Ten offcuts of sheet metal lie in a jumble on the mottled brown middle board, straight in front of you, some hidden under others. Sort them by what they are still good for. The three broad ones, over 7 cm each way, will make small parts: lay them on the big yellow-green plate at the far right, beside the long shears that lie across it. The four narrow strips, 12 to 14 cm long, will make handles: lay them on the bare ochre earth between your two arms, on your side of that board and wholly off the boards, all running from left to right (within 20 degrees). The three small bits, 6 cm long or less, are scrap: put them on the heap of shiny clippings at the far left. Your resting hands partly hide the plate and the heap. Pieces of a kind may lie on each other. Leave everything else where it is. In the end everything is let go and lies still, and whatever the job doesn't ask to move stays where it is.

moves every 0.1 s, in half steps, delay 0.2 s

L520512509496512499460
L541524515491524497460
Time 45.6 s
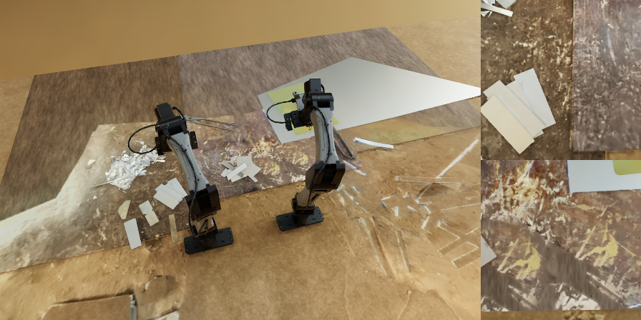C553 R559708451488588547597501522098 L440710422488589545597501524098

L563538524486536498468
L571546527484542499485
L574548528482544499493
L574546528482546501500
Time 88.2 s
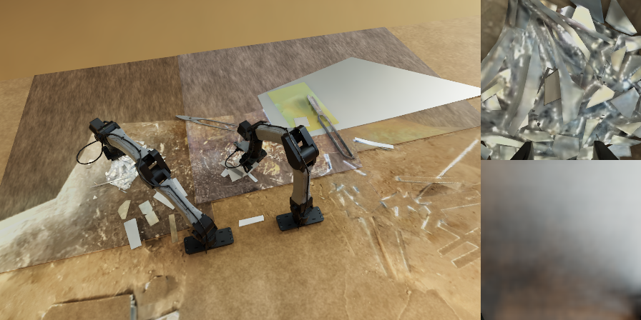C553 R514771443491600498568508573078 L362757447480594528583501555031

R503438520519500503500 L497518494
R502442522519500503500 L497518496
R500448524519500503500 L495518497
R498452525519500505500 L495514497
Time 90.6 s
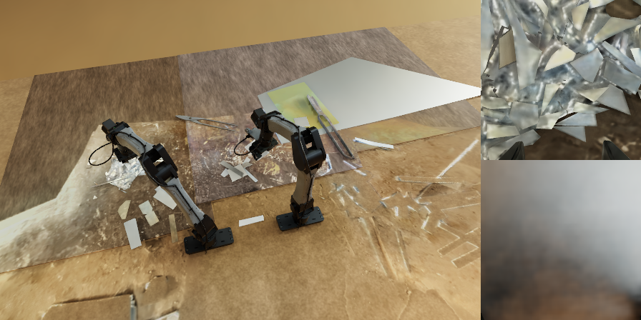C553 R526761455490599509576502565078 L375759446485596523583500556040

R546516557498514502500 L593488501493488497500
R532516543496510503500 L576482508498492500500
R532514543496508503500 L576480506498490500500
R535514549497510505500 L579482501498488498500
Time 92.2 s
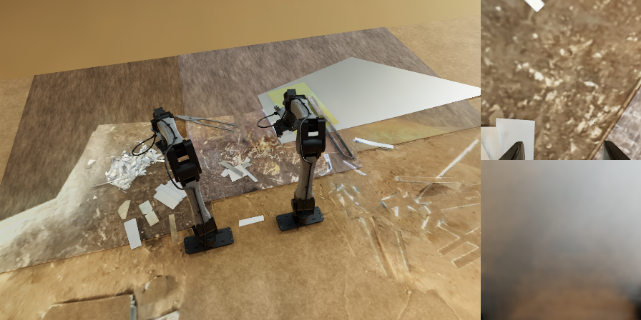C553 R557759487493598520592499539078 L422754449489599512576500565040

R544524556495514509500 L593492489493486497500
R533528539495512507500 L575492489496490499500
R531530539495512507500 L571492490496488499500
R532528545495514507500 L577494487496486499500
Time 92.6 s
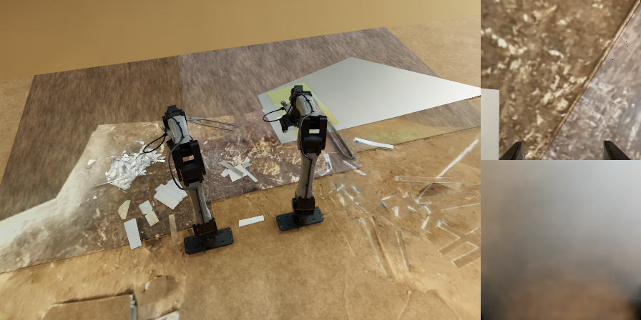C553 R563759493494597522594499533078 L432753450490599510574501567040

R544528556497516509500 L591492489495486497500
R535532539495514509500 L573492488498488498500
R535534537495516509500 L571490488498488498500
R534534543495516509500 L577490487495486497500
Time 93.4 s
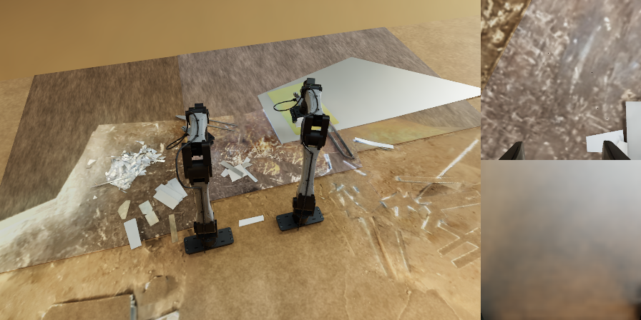C553 R580760510497596526598498519078 L458752449493600504570502572040

R532538543497516509500 L594488503497488494500
R525542530497514509500 L575494502497490494500
R513542516495510507500 L573514500495488495500
R499534504495506507500 L575524498493486495500
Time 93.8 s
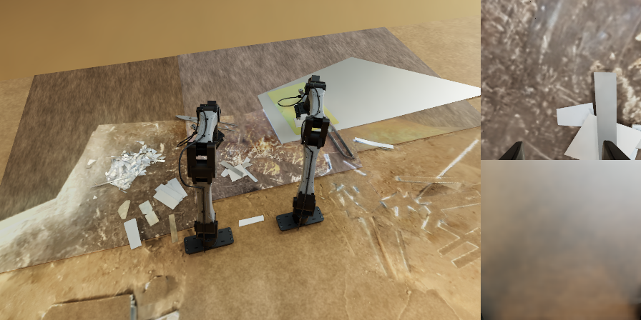C553 R585761516498596528599498513078 L469749450494600504567501574040

R492530503495504507500 L585526498493488495500
R492532501495504507500 L577522497493490495500
R492532499493504507500 L557528499493490495500
R492534499493504507500 L540534499495490495500
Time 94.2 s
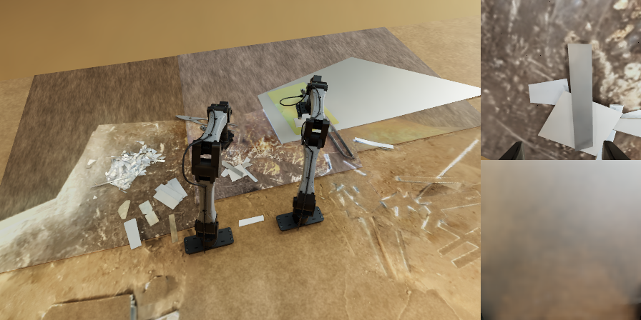C553 R587762517498596528599498511078 L480751450496600502565501576040

R492532499495502507500 L532538497493492497500
R494524499497502505500 L529538493493494497500
R493514497 L528542485489496498500
R495504497 L526542484489496498500
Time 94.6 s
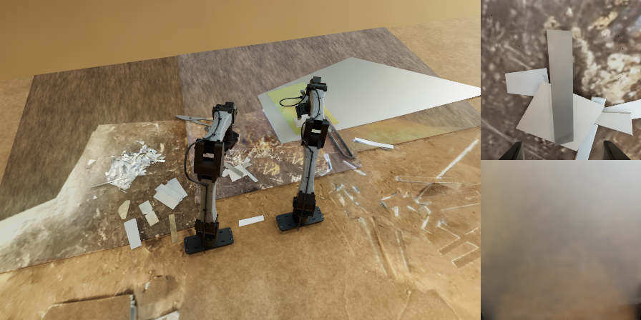C553 R587765518497596527600500510078 L484753452498600503562499578040

L523542482489496498500
L523542482490498500500
R498496500 L523542482490498500500
R500492500 L519536483490498500500
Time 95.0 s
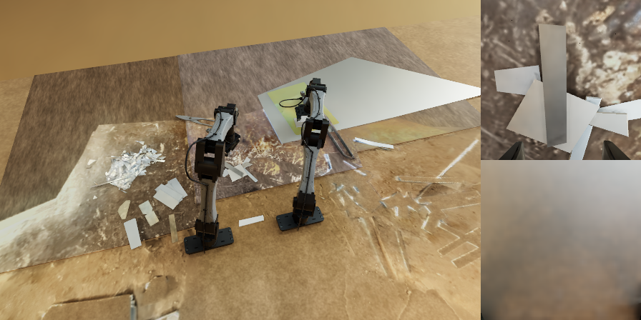C553 R586766517496597526600502509078 L486755452499600503561498579040

R500490500 L517532483490498500500
R500490500 L513528484490498500500
R498486502 L513528484490500500500
R500486502 L513526484490500500500
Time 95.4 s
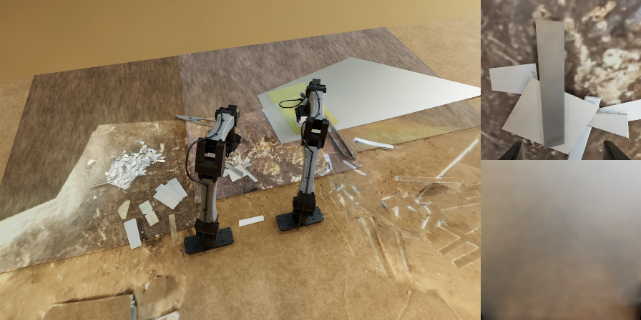C553 R586768517496597525600502509078 L487757452499600503560498580040

R500486502 L513526484490500502500
R500486502 L512522486492500501500
R500486502 L507514491
R502488502 L501504496
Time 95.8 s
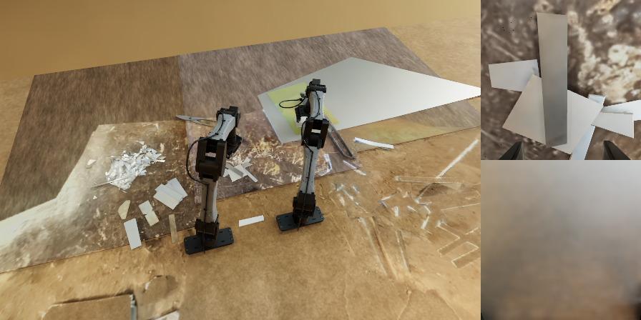C553 R586768517496597525600502509078 L488759451499600500560501580040

R500486502
R500488502
R500492502
hold
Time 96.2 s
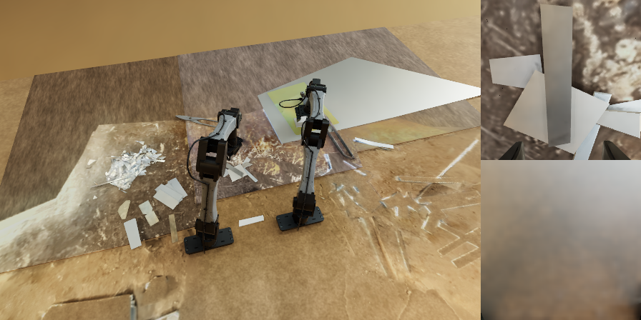C553 R586767517496597525600502509078 L489760450499600498560502580040

hold
hold
hold
hold
hold
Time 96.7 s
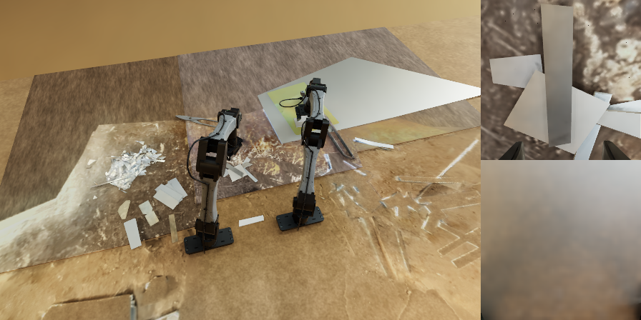C553 R586766517496596526600502509078 L489760450499600498560502580040

R500504500
R500506500
R502506500
R502508498
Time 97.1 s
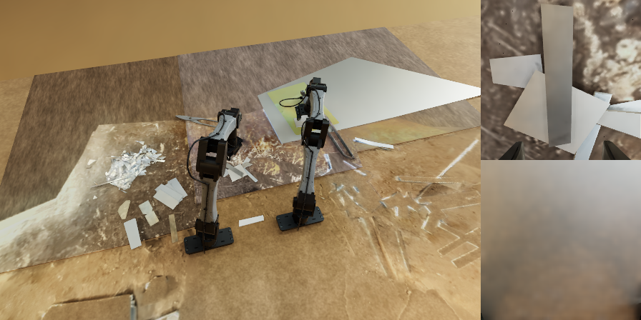C553 R586765517496596526600502509078 L489760450499600498560502580040

R500508498
R500508498 L498522498498500502500
R500508498 L494544499496500503500
R500508498 L489568494491500506500
R500508498 L487582492487500508500
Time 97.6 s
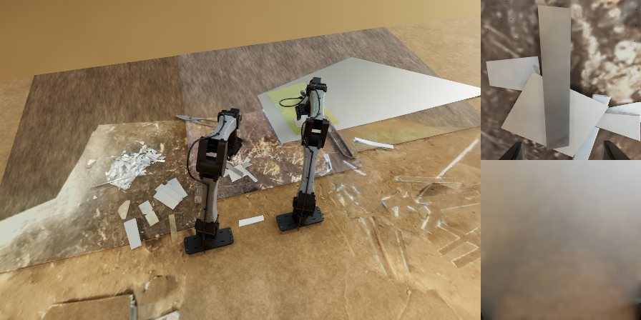C553 R586765517496596527600501509078 L489761450499600499560502580040

R502506498 L485570492489500508500
R502504498 L485564494491500508500
R500504498 L486560498495500507500
L486552498497500507500
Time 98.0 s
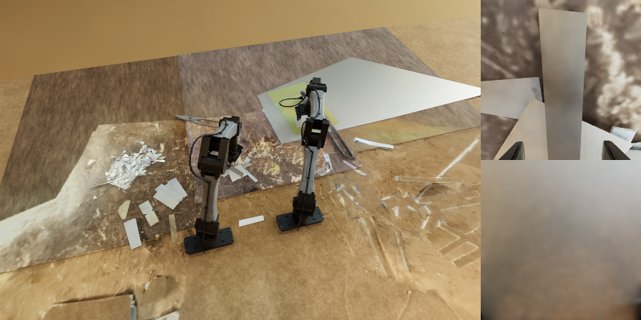C553 R586765517496596526600502509078 L489774449498600493560507580040

L485540494495500507500
R499520508 L488522498497500507500
R498542514 L488514502
R499564516 L488512502
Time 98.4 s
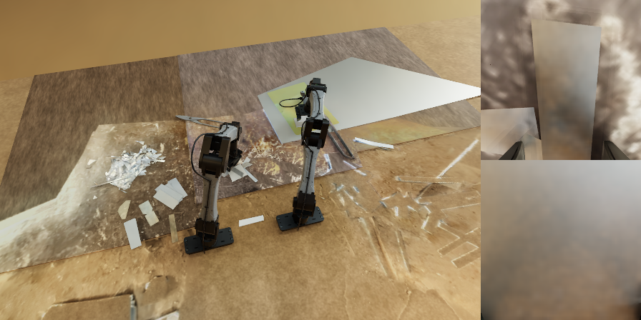C553 R586766517496596526600502509078 L488781449497600492560508580040

R496580513492500501500 L488512500
R497578507492500501500 L490512500
R496578503492500503500 L490512500
R495560497492500503500 L490512500
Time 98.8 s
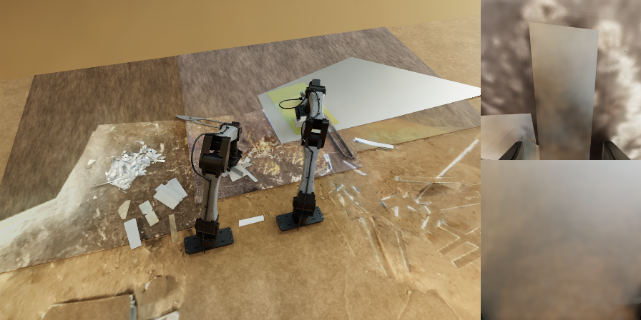C553 R587770521497596529600501509078 L488782449497600492560508580040

R495546493492500501500 L490512500
R495534497494500501500 L490512500
R495532495492500501500 L490512500
R495528495494500501514 L490512500499500504495
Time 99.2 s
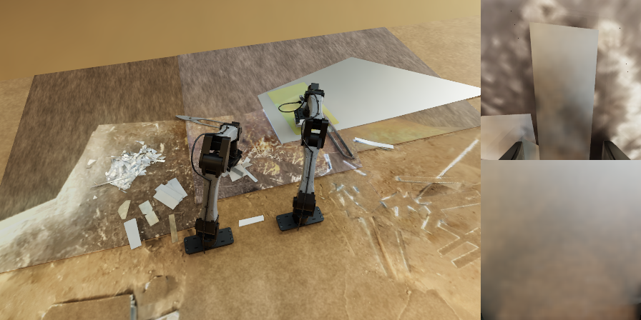C553 R587776521496596528600501509078 L488782449497600492560508580040

R495526497494500501512 L490510500499500504495
R495526497494500501506 L492510499499500504492
R495526497 L494510499498500502492
R496526499 L496512499498500502492
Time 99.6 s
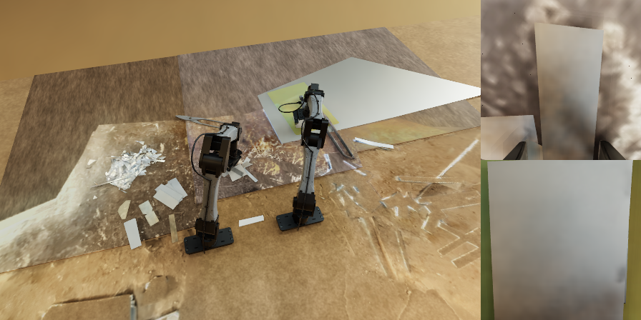C553 R587776521496596528600501509090 L488782449496600492560509579035

R496520501 L498512498498500500492
R496506501 L500512498498500500492
R498496502 L502512498498500498492
R501492504 L502512498498500498492
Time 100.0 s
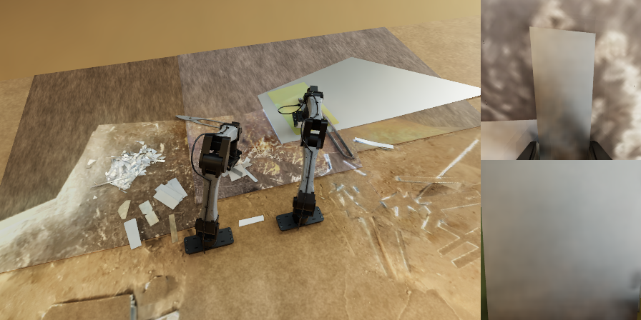C553 R586780520496597525600502509090 L487782449494600493560510579025

R500492502 L502512498497500496495
R500494502 L504512497497500496495
R501478494 L504500501501500496506
R502456488 L505488505505500495500
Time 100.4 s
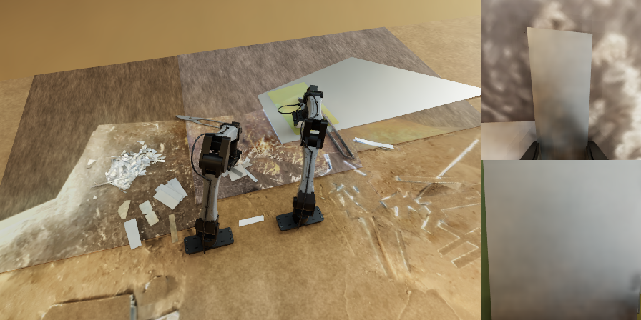C553 R586780521496597525600502509090 L487782449493600493560510579023

R504426485 L508474511509502494500
R506402487508500499500 L509462519515502493500
R509402494512500498500 L510456521517500493500
R509396492516500497500 L511434529519500493500
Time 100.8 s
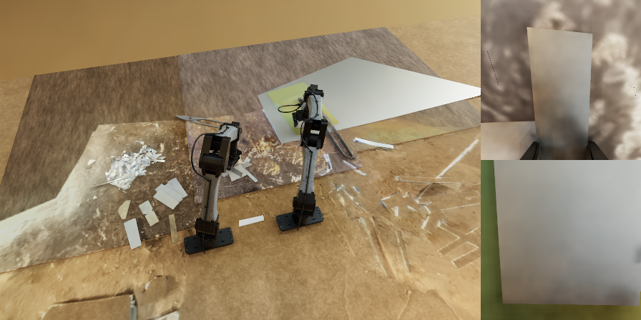C553 R586776517495598521600503509090 L487782449494600493560509579023

R509386494520500497500 L513412532521500492500
R507402493518500497500 L513400530519500493500
R507432495514500498500 L511396527519500493500
R507464493506500499500 L509404519517500493500
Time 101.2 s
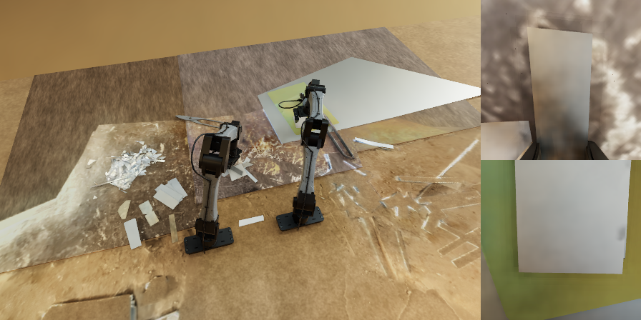C553 R586766516496597525600502509090 L487780451494600496560507580023

R507482491 L509414517515500493500
R507482493 L508422513513500494500
R507482493 L508424513513500494500
R507482493 L508426509513500494500
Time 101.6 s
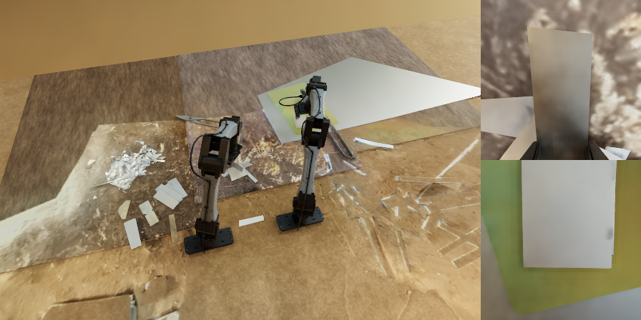C553 R586762517496596528600501509090 L487773451494600496560507580023

R505482493 L508426509515500493500
R505482495 L508426509515500493500
R504486497 L508430511515500493500
R502494500 L509434515515500493500
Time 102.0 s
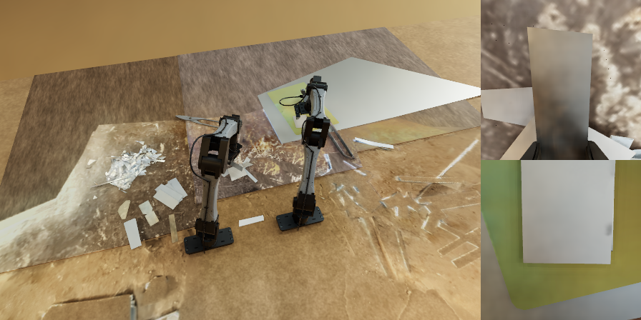C553 R586761516496596528600501509090 L487771450494600494560509580023

L509438515515500493500
L509440515515500493500
L509442515515500493500
L509442515515500493500
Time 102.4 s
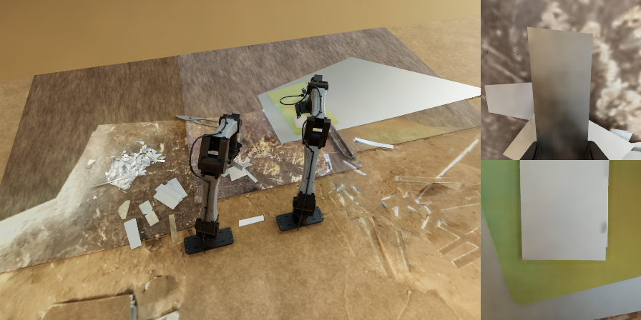C553 R586759516497596529600501509090 L487770450494600494560509580023

L508450513513500494500
L507468505509500494500
L504490501
L504502497
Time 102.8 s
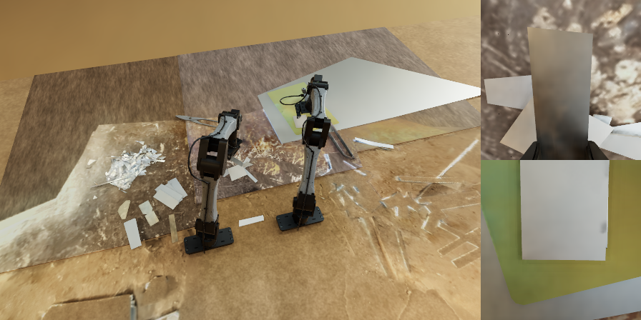C553 R586759516497596529600501509090 L487763452495600500560503580023

L503506495
L502506498
L502506498
L499506496
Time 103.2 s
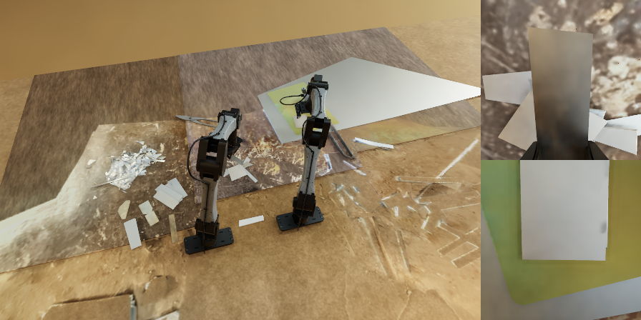C553 R586759516497596529600501509090 L488762452496600501560501580023

L499506496
L499506496
L497506496
L497506496
L499506496
R500504500 L499506496
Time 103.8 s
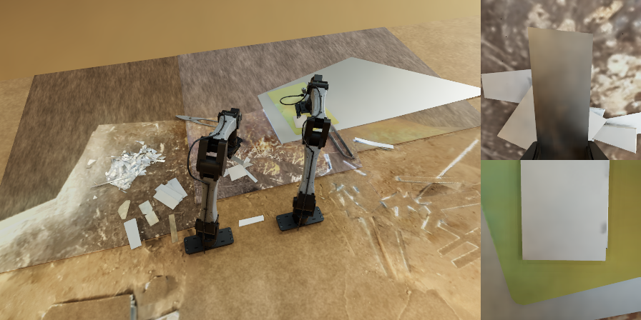C553 R586759516497596529600501509090 L488762452497600501560501580023

R500506500 L500504498
R500506500
R500506500
R500506500
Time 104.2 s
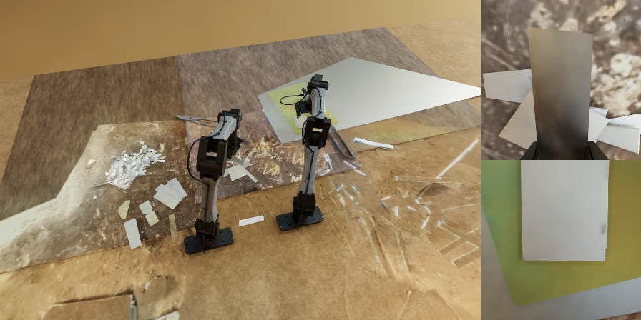C553 R586759516497596529600501509090 L488762452497600501560501580023

R500506500 L505502483498516500500
R500504500 L513502467498532500500
R500506500 L519496458500546500500
R500504500 L528484461506554497500
R500504500 L528480463508558497500
R500504500 L526484461506558497500
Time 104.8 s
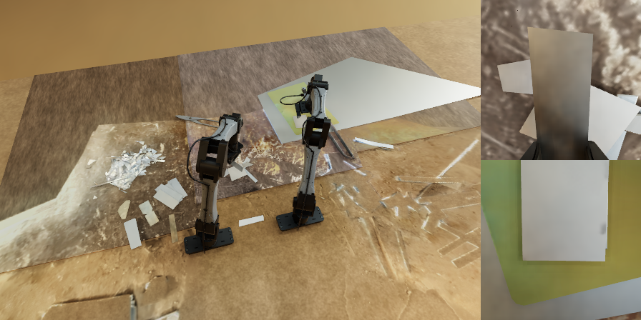C553 R586759516496596529600501509090 L489765446496600497570505571023

R500504500 L526488459504560497500
R500504500 L526490459504560497500
R500504500 L528490459505560495500
L528490459505558495500
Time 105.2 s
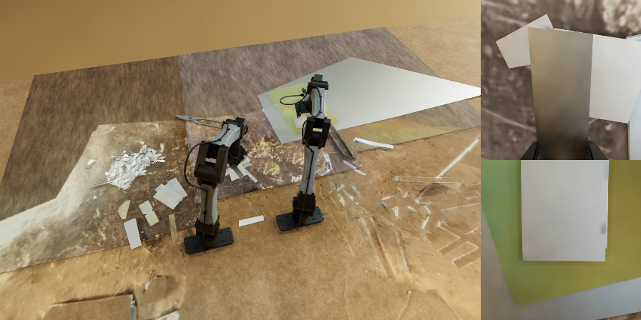C553 R586759516496596529600501509090 L492764438496600498587504550023

R479500483498498500509 L528490459503558495500
R458494464498496500509 L528490461504558497500
R436484444494494499500 L525492465504554497500
R423450442500492498500 L523492470504548497500
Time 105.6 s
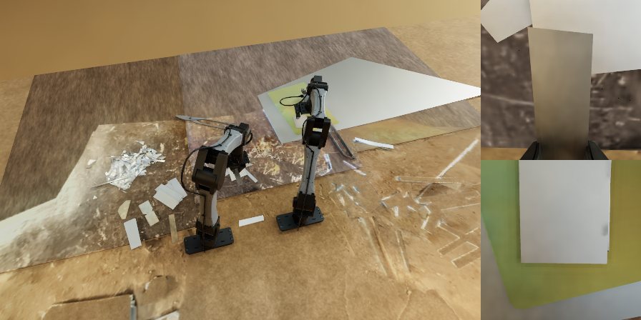C553 R586763515496596527600502509096 L495763430497600499597503524023

R416432449508494497500 L520494474504544497500
R443440463508498497500 L516494485503532495500
R448452458503500495500 L516494485503530495500
R445466450501500496500 L517494481505532495500
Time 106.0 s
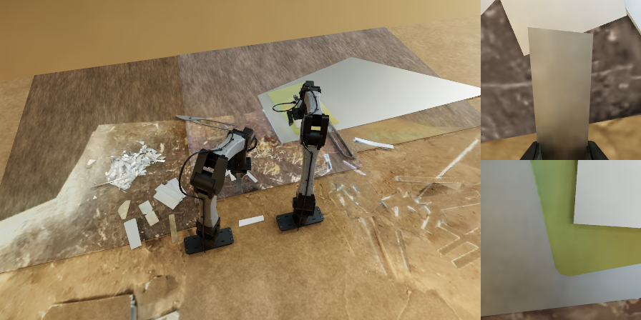C553 R575762506494597522599503514098 L498763424497600499600503501023

R439466439499500496500 L520494474505536495500
R448460456503498495500 L519492483504530497500
R448456458505500495500 L517494483504530497500
R445462450503500493500 L517496481504532497500
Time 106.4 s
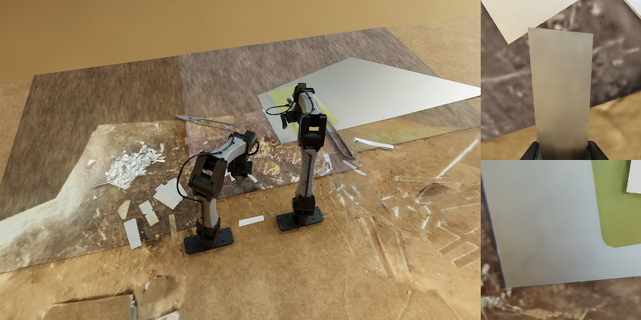C553 R566761499493598519598504517098 L499764420498600499599502487023

R439464439501500494500 L518496475504534497500
R450466454503500493500 L517494483503528495500
R452464453503500493500 L517494483503528495500
R451468447503500493500 L517496481503532495500
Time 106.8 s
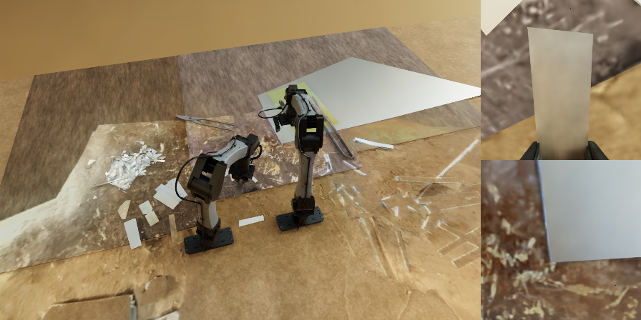C553 R556759492492598516598504520098 L501764416498600499596502473023

R443468437501500494500 L520498474503536495500
R453468449 L517496483503528495500
R455468449501502496500 L517496483504530497500
R452472441499502494500 L519498481504532497500
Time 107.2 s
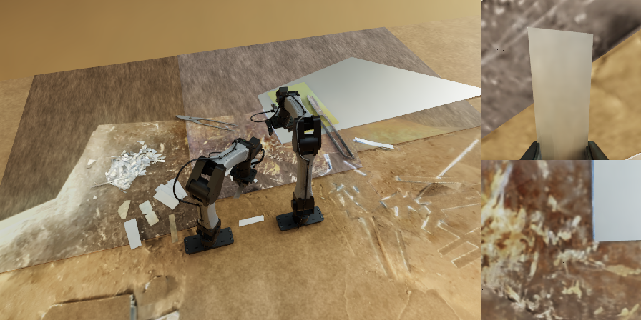C553 R547758485493599514597504523098 L502764413498600499592502460023

R444474432499500492500 L520500474504536497500
R455474447501500494500 L515498483503528495500
R459472448503502495500 L515498483503528495500
R456472442501502494500 L517498481503530495500
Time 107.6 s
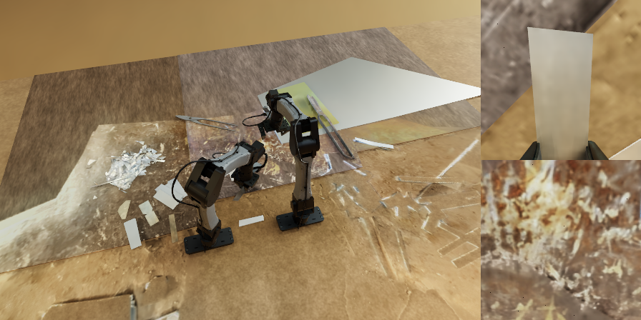C553 R537756477493599511597504526098 L504765409498600499585501447023

R448472434501502494500 L520500474502536498500
R457474448 L517498481502528498500
R461476448501502496500 L515500481501528496500
R458476442501502494500 L517502479501530496500
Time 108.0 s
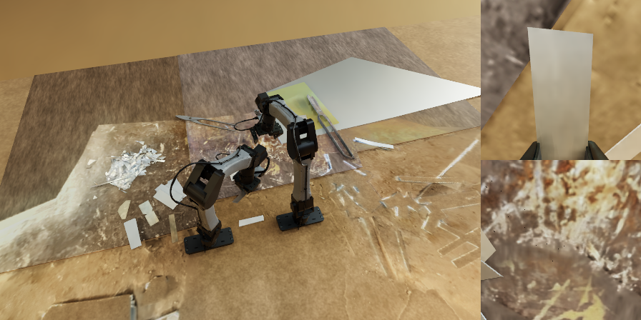C553 R528755470494599509596504528098 L505765405498600499577501436023

R449474436501500494500 L520502474503536495500
R459474448 L517500481503528495500
R464474451503502495500 L515500481501528496500
R459474446503502495500 L517502481501530496500
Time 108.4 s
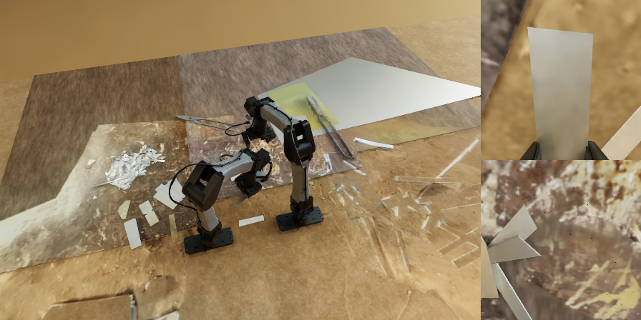C553 R520754463495600505595503530098 L506766402498600499568501427023

R448472442503502495500 L520506474501536496500
R458472454 L517502481501528496500
R457478461506502499500 L517502481501528496500
R453484461506502499500 L517504481501530496500
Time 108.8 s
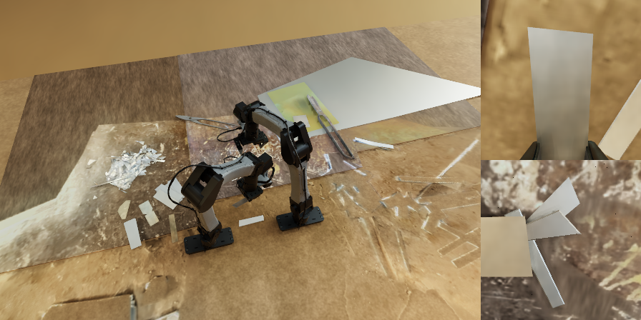C553 R510754453497600502594502534098 L508767398497600499556501417023

R450488458504500499500 L518508477501532496500
R453492461 L515506481501528496500
R469506473 L515504483501526496500
R479516481502504498500 L514504486501524496500
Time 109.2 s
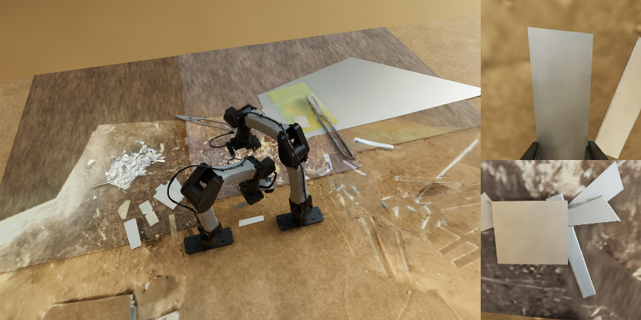C553 R503753447497600501593502536098 L509769394497600499544500410023

R487522484 L514502488501522496500
R491528483499502496500 L512502488501518496500
R495526483497500494500 L513500492501516496500
R497526482497500494500 L513500492501514496500
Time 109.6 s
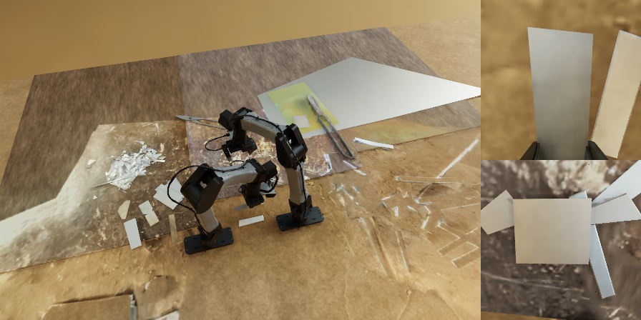C553 R498754444496600502594503535098 L510770392497600499535500406023

R497526482 L513500492501514496500
R497524480 L511502492501514496500
R497524480497500494500 L511502492501512496500
R499520482 L509500494501510496500
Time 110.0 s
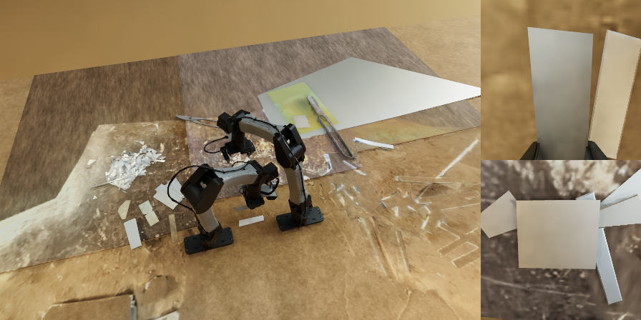C553 R497757444497600501593502536098 L511771391497600499529500404023

R502516486 L510498496501508496500
R502510488 L510496498501506496500
R504508487 L510496498501506496500
R504508487 L510496500503504495500
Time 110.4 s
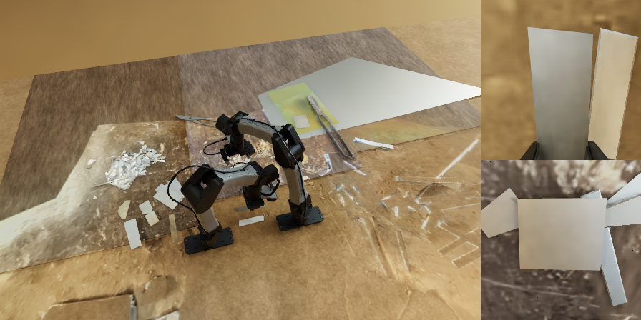C553 R497759443498600500593502536098 L511771390497600499527500404023

R504508487 L510496500503504495500
R502504489 L506496499
R501500494
hold
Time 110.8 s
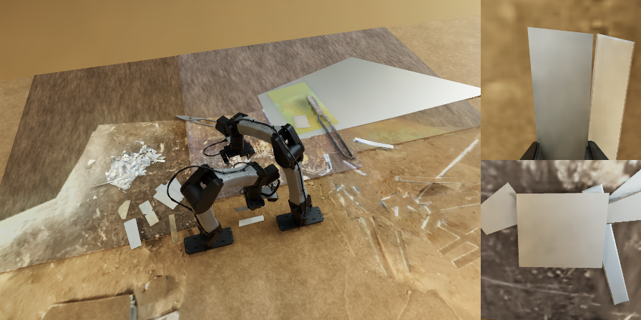C553 R497760442499600499593501536098 L512771390498600500525500403023

R502496500
R500494502
R500494502
R500494502
